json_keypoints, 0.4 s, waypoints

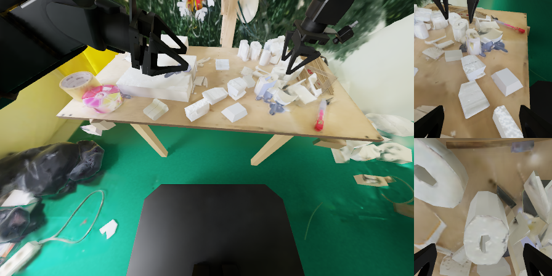R 625 -240 67, 3 10 -99, -99 13 -2, 79. L 507 82 144, 12 -90 -42, -99 -13 1, 70. Base. Camera 220 26 277, 50 0 -87, 0 -100 0
{"right": {"points": [621.1, -251.9, 186.7, 673.5, -246.2, 68.1, 575.5, -233.6, 66.6]}, "left": {"points": [493.4, 190.5, 194.3, 463.1, 76.5, 144.4, 551.8, 88.2, 144.0]}, "base": [0.0, 0.0, 0.000]}

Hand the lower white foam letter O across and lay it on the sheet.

{"right": {"points": [619.4, -247.2, 163.4, 663.3, -239.4, 44.3, 579.5, -229.3, 44.0]}, "left": {"points": [493.4, 190.3, 194.3, 463.4, 76.3, 144.4, 551.6, 88.0, 143.9]}, "base": [0.0, 0.0, -0.001]}
